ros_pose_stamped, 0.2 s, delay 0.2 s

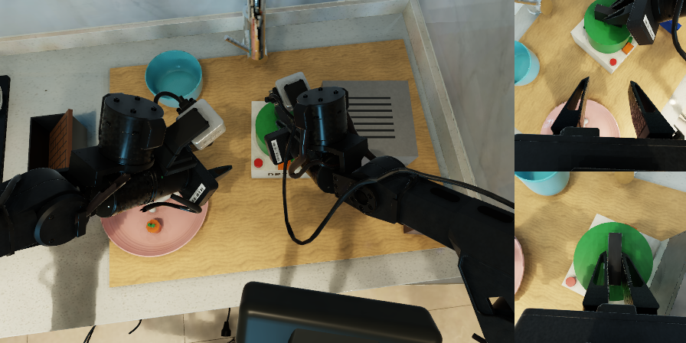R 477 30 123, 64 36 -68, 50 -86 2, 14. L 380 131 185, 52 -47 -71, -67 -74 0, 43. Camera 208 44 702, 30 4 -95, 13 -99 0
right_pose: {position: {x: 0.4770, y: 0.0301, z: 0.1230}, orientation: {x: -0.885, y: -0.242, z: -0.386, w: 0.097}}
right_gripper: {position: 0.0140}
left_pose: {position: {x: 0.3798, y: 0.1314, z: 0.1853}, orientation: {x: 0.861, y: -0.335, z: 0.357, w: 0.136}}
left_gripper: {position: 0.0428}

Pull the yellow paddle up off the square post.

right_pose: {position: {x: 0.4775, y: 0.0273, z: 0.1626}, orientation: {x: -0.880, y: -0.250, z: -0.389, w: 0.105}}
right_gripper: {position: 0.0000}
left_pose: {position: {x: 0.3968, y: 0.1204, z: 0.1827}, orientation: {x: 0.868, y: -0.329, z: 0.349, w: 0.129}}
left_gripper: {position: 0.0420}
